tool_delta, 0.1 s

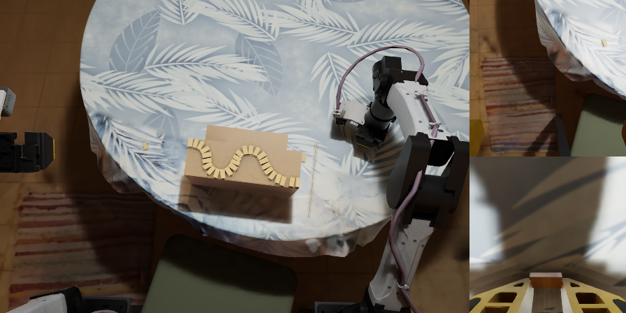R 339 898 408, 3 100 -3, 42 2 91, 18. L -384 602 255, 0 90 45, 100 2 -2, 94. Camera 910, 0 93 37, 100 0 0

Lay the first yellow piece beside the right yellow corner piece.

R501500497500501500498 L500500500
